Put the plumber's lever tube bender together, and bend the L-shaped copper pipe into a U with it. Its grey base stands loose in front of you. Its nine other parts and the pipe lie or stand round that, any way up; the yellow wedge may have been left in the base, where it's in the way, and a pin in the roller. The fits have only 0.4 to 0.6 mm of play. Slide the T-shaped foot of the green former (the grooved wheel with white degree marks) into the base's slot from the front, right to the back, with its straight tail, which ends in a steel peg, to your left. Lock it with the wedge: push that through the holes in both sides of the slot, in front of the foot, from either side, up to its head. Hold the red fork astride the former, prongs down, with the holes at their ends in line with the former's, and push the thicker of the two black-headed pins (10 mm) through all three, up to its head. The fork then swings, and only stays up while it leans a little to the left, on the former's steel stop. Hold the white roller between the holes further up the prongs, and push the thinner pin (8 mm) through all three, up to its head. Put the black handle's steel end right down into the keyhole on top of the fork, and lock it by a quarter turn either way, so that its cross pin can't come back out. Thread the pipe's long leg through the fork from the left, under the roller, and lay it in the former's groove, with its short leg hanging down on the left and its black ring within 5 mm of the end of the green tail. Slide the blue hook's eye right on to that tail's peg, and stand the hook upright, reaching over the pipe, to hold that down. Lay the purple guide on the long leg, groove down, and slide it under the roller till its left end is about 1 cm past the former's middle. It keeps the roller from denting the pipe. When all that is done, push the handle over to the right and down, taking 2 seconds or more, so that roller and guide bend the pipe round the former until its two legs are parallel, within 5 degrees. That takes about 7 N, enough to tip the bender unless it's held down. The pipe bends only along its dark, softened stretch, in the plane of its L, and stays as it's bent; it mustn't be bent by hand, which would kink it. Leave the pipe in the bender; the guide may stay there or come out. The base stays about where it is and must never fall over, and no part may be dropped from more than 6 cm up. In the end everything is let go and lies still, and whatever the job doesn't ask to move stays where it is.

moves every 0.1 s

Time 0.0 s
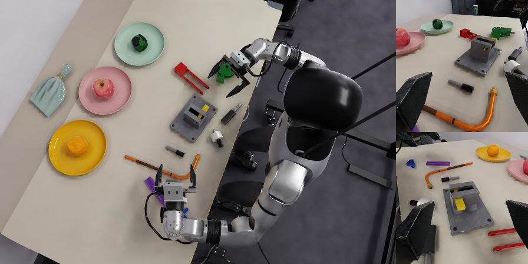C573 R515711355426523437435497576082e592707371 L485714294500520598600501500082e531705246

R504498509502497498500
R508497519505495495500
R506500520507492493460
R502503515508490492460
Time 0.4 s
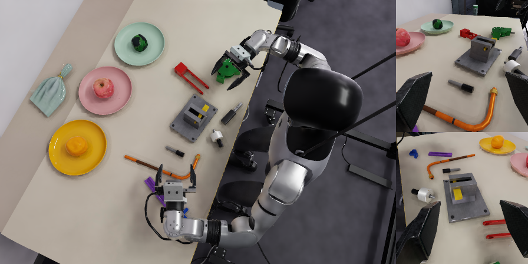C573 R517711360432532434430496571058e591703374 L485714294500520598600501500082e531705246

R495510500508489492472
R492515491508491492491
R492514486506493493500
R494512489505495494500
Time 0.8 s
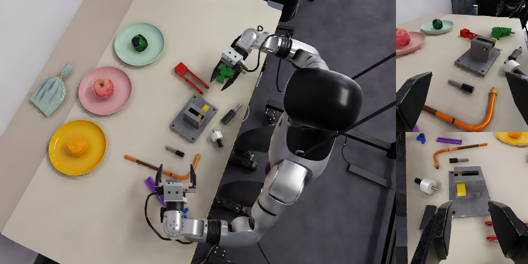C573 R515715357443543430422497562040e585701377 L485714294500520598600501500082e531705246

R495508491504497496500
R495505492503498497500
R495503492502498498500
R495501492502498499500
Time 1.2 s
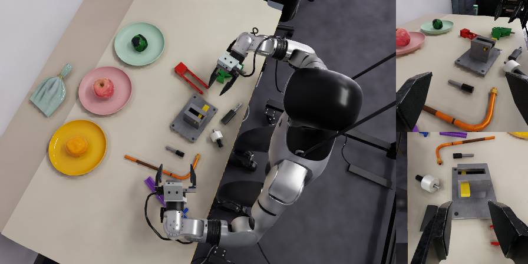C573 R513717354447547429420499559040e582701378 L485714294500520598600501500082e531705246

R495501493503498499500
R495500493503498499500
R495500493503498499500
R497500496
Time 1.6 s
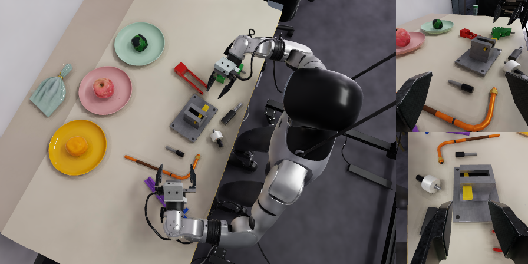C573 R512718351450550429418499557040e580701378 L485714294500520598600501500082e531705246

R498499498
R498498500
R498497500
R498497500
R498497500
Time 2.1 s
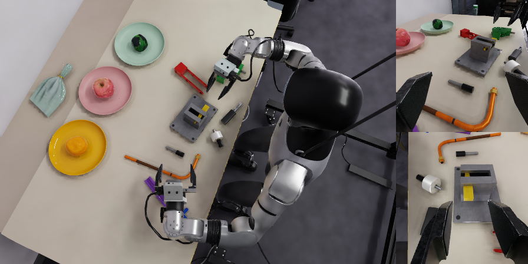C573 R512718351450550429418499557040e579701378 L485714294500520598600501500082e531705246

R498498501
hold
hold
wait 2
R496506496
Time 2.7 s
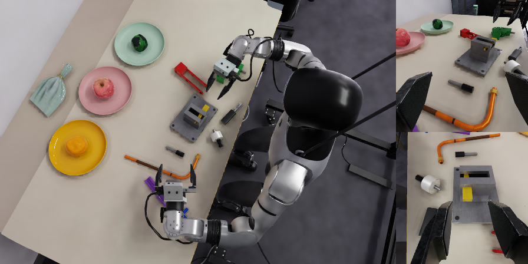C573 R512718351450550430418498557040e579701378 L485714294500520598600501500082e531705246

R493513491
R491519488
R492519489500500499500
R494516491
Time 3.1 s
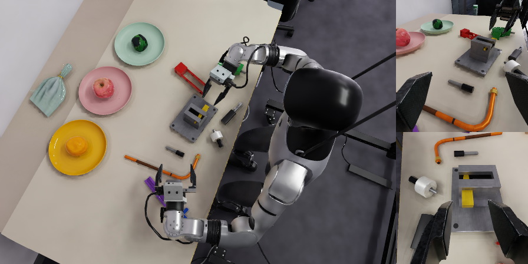C573 R509723347450550429418499557040e577704376 L485714294500520598600501500082e531705246

R495513493
R496511494
R497509494
R498508494
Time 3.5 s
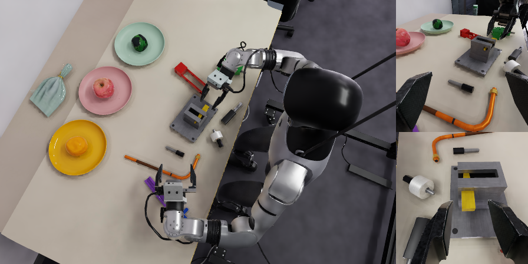C573 R507727345450550430418499558040e575706374 L485714294500520598600501500082e531705246

R498506496
R498506496
R498507495
R498506495
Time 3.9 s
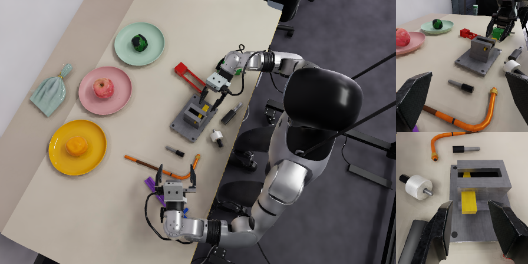C573 R506729344450550430418499558040e575706373 L485714294500520598600501500082e531705246

R499504496
R500502498
R501501498
R501500498
R501500498
R501500498
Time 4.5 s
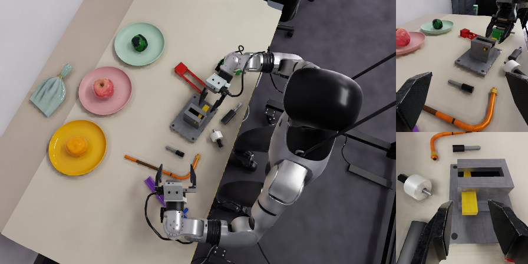C573 R506729344450550430418499558040e574707373 L485714294500520598600501500082e531705246

hold
hold
hold
hold
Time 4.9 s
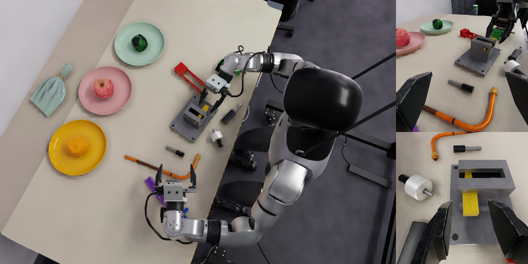C573 R506729343450550429418499557040e574707373 L485714294500520598600501500082e531705246

R500501500500500500460
R500501500500500500460
R500500500500500500475
R500500500500500500485
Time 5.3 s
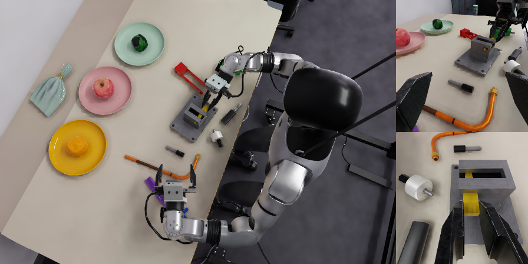C573 R506729343450550429418499557016e574707373 L485714294500520598600501500082e531705246

R500500500500500500485
R500500500500500500485
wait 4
R501500502
R503500505
R504500507
R505500509
R505501509
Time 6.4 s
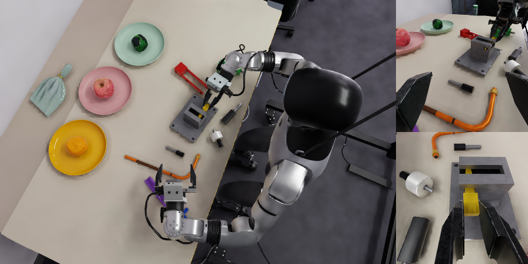C573 R507729345450550430418497557016e575706373 L485714294500520598600501500082e531705246

R504500507
R504500507
R505500509
R506500510
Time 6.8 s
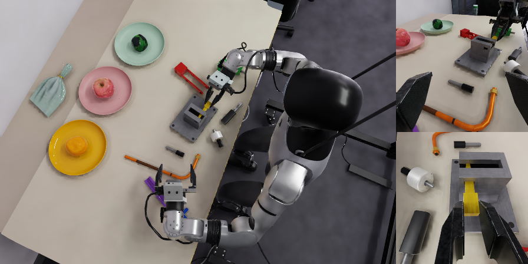C573 R508729346450550430418497557016e577706374 L485714294500520598600501500082e531705246

R505501509
R505500508
R506500509
R506500510
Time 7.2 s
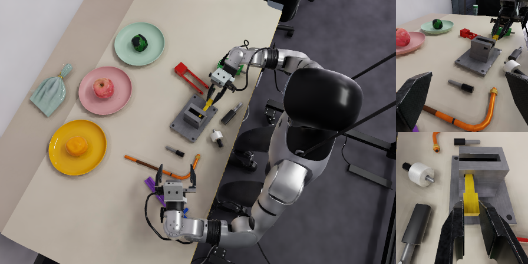C573 R510729349450550430418497557016e578705375 L485714294500520598600501500082e531705246

R505500509
R505500509
R506500509
R506500509
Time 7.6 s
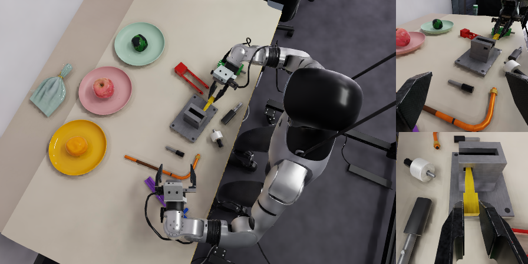C573 R512729351450550430418497557016e580705375 L485714294500520598600501500082e531705246

R506500509
R506500509
R506500509
R506500510
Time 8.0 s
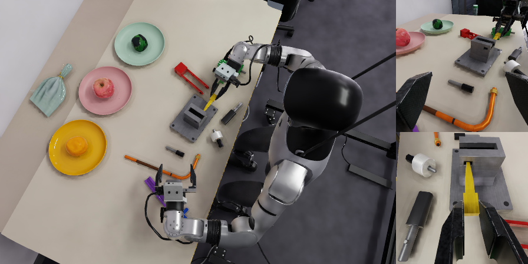C573 R513729353450550430418498557016e581704375 L485714294500520598600501500082e531705246

R505500509
R503498506
R501498504
R501498503
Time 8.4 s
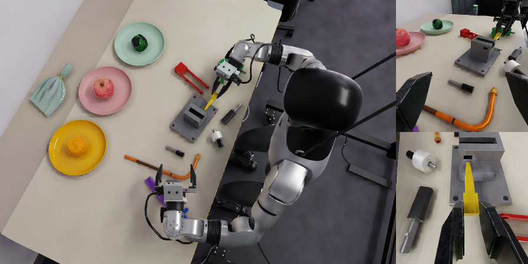C573 R514730355450551430418498557016e582704376 L485714294500520598600501500082e531705246

R501498502
R500498502
R500498502
R500498501
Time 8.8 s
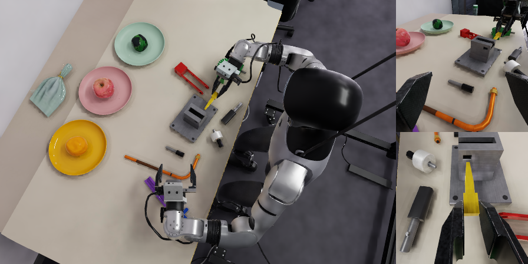C573 R515730356450550430418498557016e582704376 L485714294500520598600501500082e531705246

hold
hold
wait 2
R506502503500504500490
R511503506500508499490
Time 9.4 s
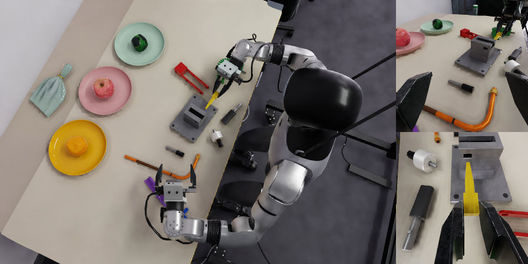C573 R516730356449551431419499559016e584704375 L485714294500520598600501500082e531705246

R516504509500514499490
R517502511501517500490
R520502513501519500490
R519501514501519501490
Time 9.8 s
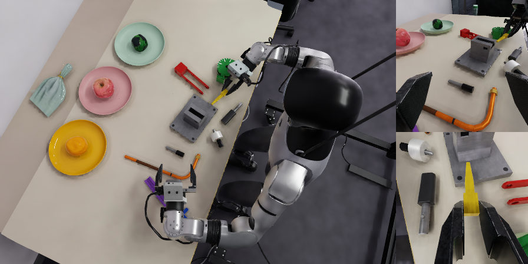C573 R524733360437552443433501575016e596703372 L485714294500520598600501500082e531705246

R520501515501519501490
R521502516502520500490
R520502514501519500490
R517502513501516501490
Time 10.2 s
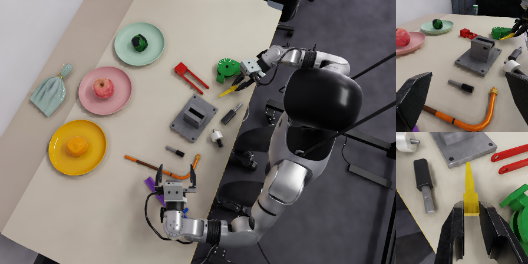C573 R531734365427554458450501587016e606701368 L485714294500520598600501500082e531705246

R513502510501513501490
R510505507501509501490
R507507504501506500490
R506509504501505500490
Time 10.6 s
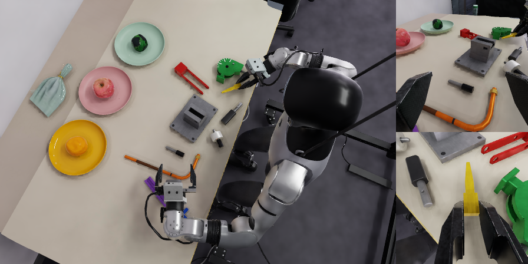C573 R535735367422553467461501592016e611701363 L485714294500520598600501500082e531705246

R507510504501505499490
R506511502501503499490
R504511501
R504513500
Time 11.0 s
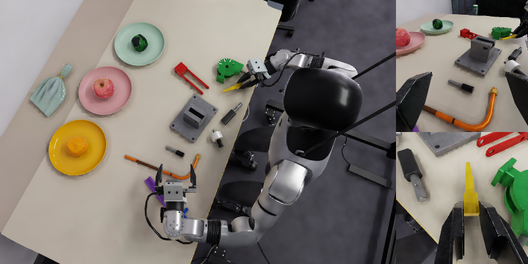C573 R536737369420553471465500594016e612701362 L485714294500520598600501500082e531705246

R503511499
R503508498
R502505497
R502505497
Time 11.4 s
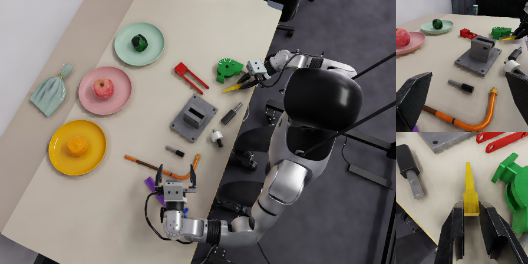C573 R536739369420553471465499594016e611702361 L485714294500520598600501500082e531705246

R503504497
R503504497
R502503498
R501502499
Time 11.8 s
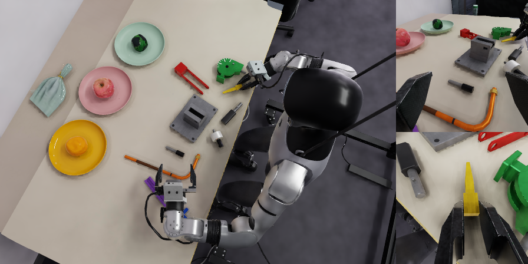C573 R536740369421554471465500594016e611702361 L485714294500520598600501500082e531705246

R501502499
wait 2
R500502500
R500505501
R500506501
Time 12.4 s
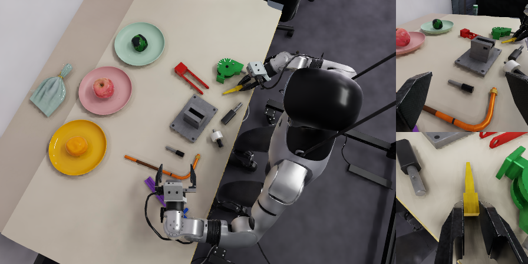C573 R537741368421554471465500594016e611702361 L485714294500520598600501500082e531705246

R500506500
R499506500
R499506500
R499504500
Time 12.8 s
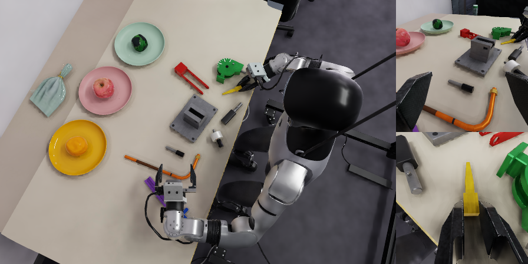C573 R536743369420553471465499594016e611703360 L485714294500520598600501500082e531705246

R500500500500500500490
R500500500
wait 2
R500500500500500500525
R500500500500500500525
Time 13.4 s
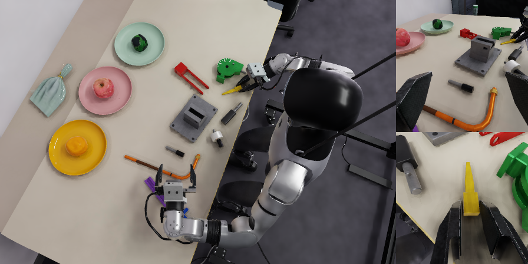C573 R536743369420553471465499594028e611704360 L485714294500520598600501500082e531705246

R500500500500500500519
hold
hold
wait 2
R503496501
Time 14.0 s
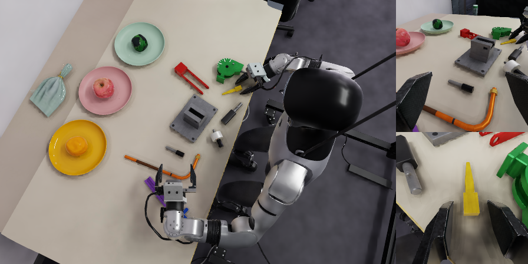C573 R536743369420553471465499594039e611703360 L485714294500520598600501500082e531705246

R506493502
R509484504
R512478506
R512473506502498500500
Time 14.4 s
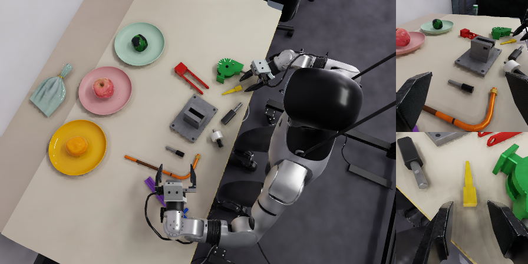C573 R540739370421554471465499594039e613701360 L485714294500520598600501500082e531705246

R512471506503497498500
R507473504506495494514
R503477503509494491514
R499481501511492489508
